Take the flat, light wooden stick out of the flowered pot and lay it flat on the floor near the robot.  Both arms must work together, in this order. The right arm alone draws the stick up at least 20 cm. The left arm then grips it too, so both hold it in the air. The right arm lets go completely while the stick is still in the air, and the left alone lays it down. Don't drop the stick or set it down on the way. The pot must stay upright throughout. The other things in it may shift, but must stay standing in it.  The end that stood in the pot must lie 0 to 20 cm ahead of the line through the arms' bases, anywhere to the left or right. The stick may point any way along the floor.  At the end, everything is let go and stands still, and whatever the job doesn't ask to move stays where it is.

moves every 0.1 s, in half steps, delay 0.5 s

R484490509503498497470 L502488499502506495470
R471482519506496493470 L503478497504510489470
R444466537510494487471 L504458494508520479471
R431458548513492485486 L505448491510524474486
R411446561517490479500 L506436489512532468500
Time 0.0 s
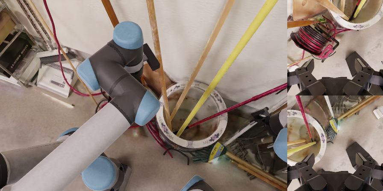C567 R604682288496600497547499412085 L491679334501600500546499411085

R406442565519488479500 L508430488513534466500
R400440570520486476500 L508426488514536463500
R401442574520486476500 L508426488514536463500
R403444577521486473500 L508428488514536463500
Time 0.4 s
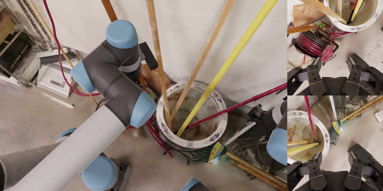C567 R598678293501600501549500413055 L492674333509600503539499408055

R405446581523486473500 L508428488514536463500
R408450584525484472500 L508426488514534463500
R408452588524484470500 L507426486514534463500
R415460596526482469500 L508432488512532467500
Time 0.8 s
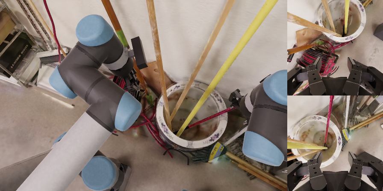C567 R581667305514598513556503417055 L493661331531595507518501402055

R420464603527482466500 L506442489511528471500
R441482609529482466500 L504458494506520480500
R455492611529482466500 L502472495505514487500
R485514600526482469500 L502486499501508493500
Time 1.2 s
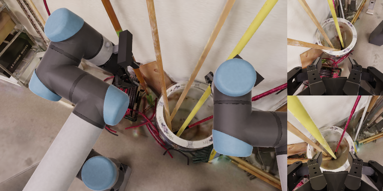C567 R564657320529591529564505423055 L495648329554584505497508400055

R503526586522484471500 L502496499
R517534558515490478500
R518530540509494485500
R512520517502496495500
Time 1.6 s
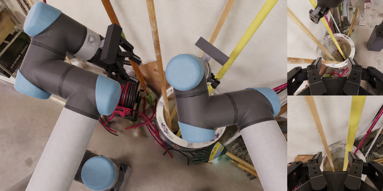C567 R550651341543574551574503433055 L496637327568573500482517403055

R507514506
R502508499
R502508499
R502506499
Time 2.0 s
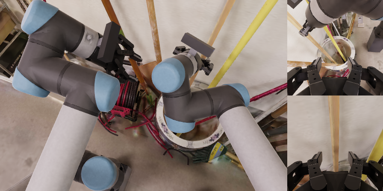C567 R551655354549561562579500439055 L496636327569572500481518404055

R504506498
R503506497
R501506497
R501504497
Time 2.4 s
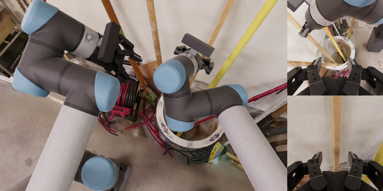C567 R552656355548561563580499440055 L496636327569572499481517403055

R501504497
R501504497
R501504497
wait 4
R510510513500500500493
R520520526500500500493
R534536544500500500494
R542546551
R540546550
R534538542
R521526528
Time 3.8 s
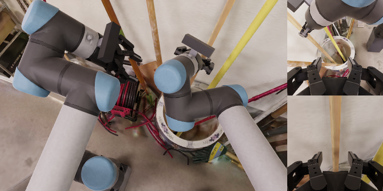C567 R554658357549561563580499440048 L496636327569572499481517403055

R516518521
R506508513500500500460
R504504509500500500460
R499500503500500500460
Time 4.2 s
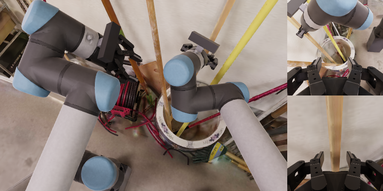C567 R560664364549561563580499440048 L496636327569572499481517403055

R498498501500500500468
R496496500500500500477
R495496498500500500477
R494492496500500500477
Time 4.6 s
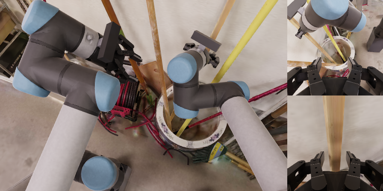C567 R562667367549561563580499440032 L496636327569572499481517403055

R493490494
R494492496
R496494500
R498496501
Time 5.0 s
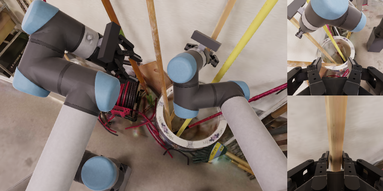C567 R562667367549561563580498440023 L496636327569572499481517403055

R498496501
R498496501
R498496501
R498496501
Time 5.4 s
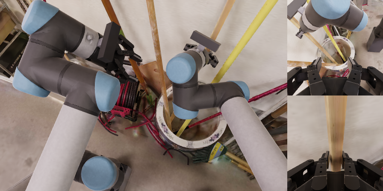C567 R562666366549561562580498440023 L496636327569572499481517403055

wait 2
R498478496
R499458492
R496422486504500498490
R495400485507500497490
R491372480509500496490
R492362477507500497490
R491354474507500497490
R491356474507500497490
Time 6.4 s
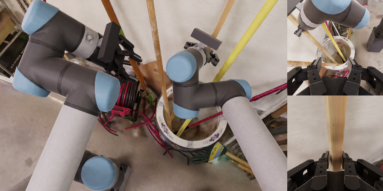C567 R561660365549561563580498439023 L496636327569572499481517403055

R491356474509500496490
R491356474507500495490
R490356472507500495490
R488356468507500497490
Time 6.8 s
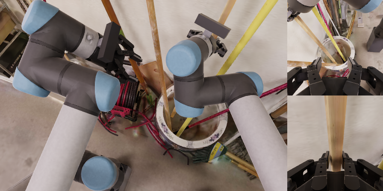C567 R560639362550557565580500439023 L496636327569572499481517403055

R489360459507500497490
R487362451507502497490
R484384424504506500490
R481402401503510503490
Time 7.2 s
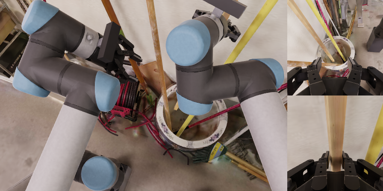C567 R558609356552552568579500439023 L496636327569572499481517403055

R480438380501516508490
R481458377501522513490
R490488423498532520479
R499498472494538527479
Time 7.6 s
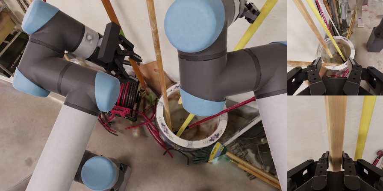C567 R555585347554548570579502438023 L496636327569572499481517403055

R506516515491542530479
R509524520489542531490
R512538523489544531490
R512544519489544531490
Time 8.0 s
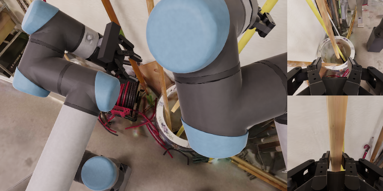C567 R552576329558551564571506430021 L496637327569572499481517403055

R509556511489544531490
R506562504489542531490
R498572496490542533490
R493576490490542533490
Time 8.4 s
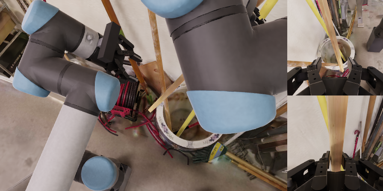C567 R554579329561566543546514412021 L496637327569572499481517403055

R480584480490542533490
R473586473489542531490
R458592464488542532490
R449594459488542532490
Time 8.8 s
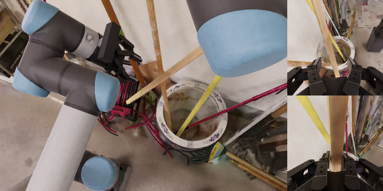C567 R555587329557578525522515404021 L496637327569572499481517403055

R442588458491538528490
R442578458492534526490
R453556468495524518490
R464542477495516513490
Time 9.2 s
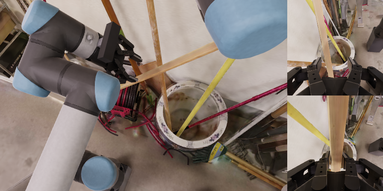C567 R551602325544590507493511401021 L496637327569572499481517403055

R481522491498508505490
R491510495
hold
hold
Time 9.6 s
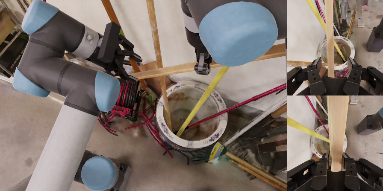C567 R541616318528596493470502405021 L496637327569572499481517403055

hold
L511512500500500500493
L522522501498502501493
L538538501497506499493
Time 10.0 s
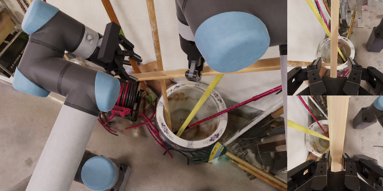C567 R537620315524597491465500406021 L496637327569572499481517403055

L546544500497506499500
L546546500497506499500
L541538499
L526526500499504498500
L519518498
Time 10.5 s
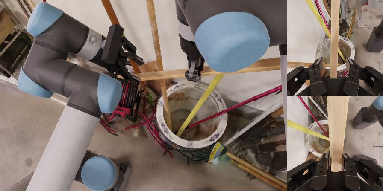C567 R537620315524597491465500406021 L498639327569572498480517403048

L508508499500502500460
L506504499500502500460
L502502499500502500460
L502500499500500500468
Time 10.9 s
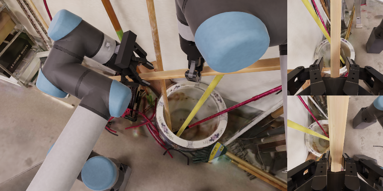C567 R537620315523597491465500406021 L506647327570572495477515404048

L500500500500500500481
L500500500500500500481
L500500500500500500481
hold
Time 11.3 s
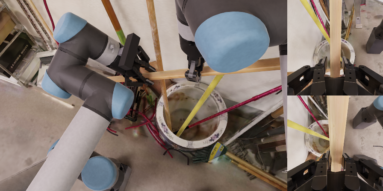C567 R537620315523597491465500406021 L507648327570571494476515404019

hold
hold
hold
hold
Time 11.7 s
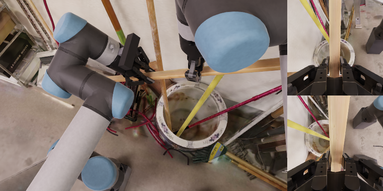C567 R537620315523597491465500406021 L507648327570571494476515404019

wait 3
R500500500500500500540
R500500500500500500540
R498498501500500500540
R498494501500500500540
R488460499500500500540
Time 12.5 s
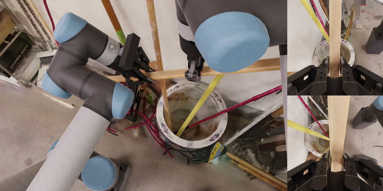C567 R537620315523597491465500406021 L507648327570571494477515404019

R476426495500500500532
R466418478500500500520
R463434461500500500509
R475466467
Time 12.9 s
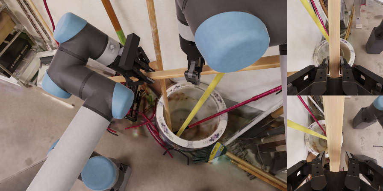C567 R537620315523597490465499406053 L507648327570572494477515404019

R488484488
hold
hold
hold
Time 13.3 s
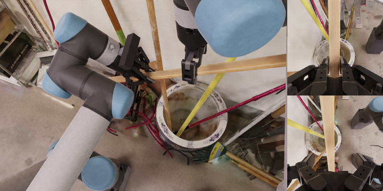C567 R533609313524597490465499406085 L507648327570572494477515404019

L481510502502500504490
L461522502501500508490
L429542503502500514490
L412554504502500519490
L389566505501502523490
L380572505502502525490
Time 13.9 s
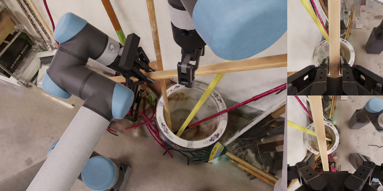C567 R531606310524597490465499406085 L507648327570572494477515404019

L373578503503502527490
L375578504503500527490
L375578504503500527490
L375580504503500527490
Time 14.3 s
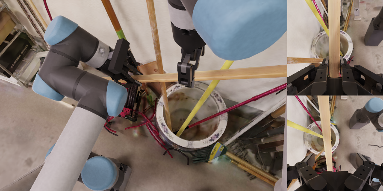C567 R531606310524597490465499406085 L493657328561579495474514404019

L374582503503502527490
L374584503500502526490
L376584502500502526490
L378586501502500525490
